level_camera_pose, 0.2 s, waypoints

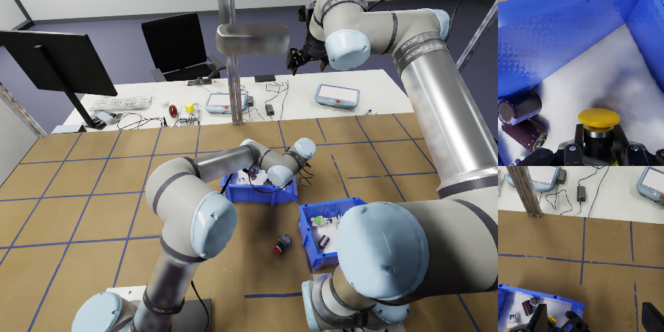R 171 369 714, -3 87 50, 99 -5 15, 87. L 77 858 659, -32 91 27, 75 42 -51, 29. Camera 915, -3 75 66, 100 3 0
R543592429497587550599495515087 L519714415468591527575542449029

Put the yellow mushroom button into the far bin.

R543592429497587550599495515088 L519714415468591527575542449046
